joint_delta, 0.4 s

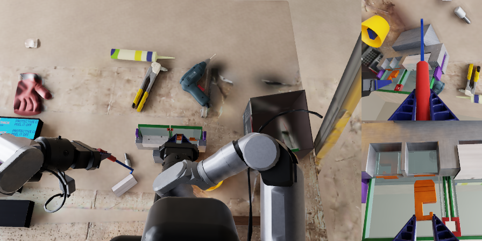R joints -114 -29 100 -121 -45 89 -139, 428 9 218, 75 -2 -66, 3 100 0, 20. L joints -74 115 -64 -125 -50 -50 92, 335 229 299, 24 -47 -85, 46 82 -33, 16. Camera 55 -18 1173, 41 2 -91, 2 -100 -1

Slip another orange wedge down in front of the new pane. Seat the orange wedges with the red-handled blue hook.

R499500500500499499499480 L409337583690490234712484
